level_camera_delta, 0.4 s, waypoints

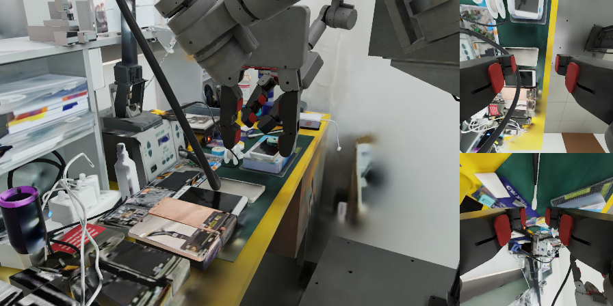R 82 387 1135, -54 72 -44, 63 -1 -78, 58. L 65 306 763, 1 100 0, 92 -1 -40, 106. Camera 438, 0 39 92, 100 0 0

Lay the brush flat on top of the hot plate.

R519497517500503500548 L503500501500500500499
